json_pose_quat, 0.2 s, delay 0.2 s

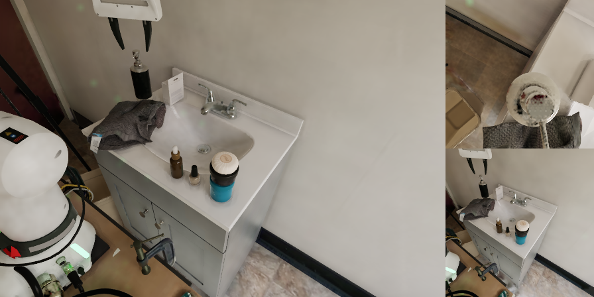R 508 254 228, 1 -1 -100, 46 -89 2, 79. Camera -31 -419 548, 63 35 -69, 54 -84 7
{"arm": {"position": [0.508, 0.254, 0.228], "rotation": [0.006, 0.972, 0.236, 0.006], "gripper": 0.079}}

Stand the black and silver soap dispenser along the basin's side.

{"arm": {"position": [0.505, 0.259, 0.229], "rotation": [0.000, 0.972, 0.236, 0.000], "gripper": 0.080}}
